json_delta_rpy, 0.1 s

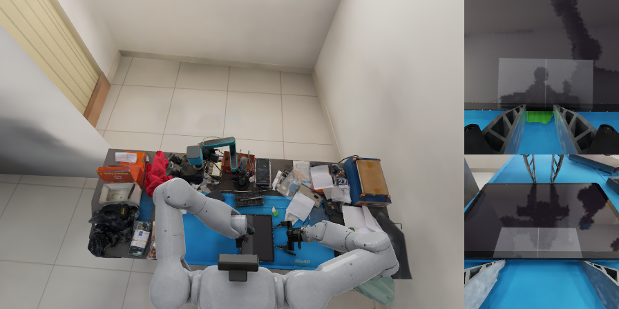R 226 -197 10, 0 81 -58, 100 -1 -1, 82. L 226 -18 20, 1 -13 -99, -100 -1 -1, 28. Camera 25 17 1273, 47 1 -88, 3 -100 0

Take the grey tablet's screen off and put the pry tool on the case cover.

{"right": {"position": {"x": -0.1, "y": 0.2, "z": 1.2}, "grip": 0.99}, "left": {"position": {"x": 0.1, "y": 0.3, "z": 0.8}, "grip": 0.01}}
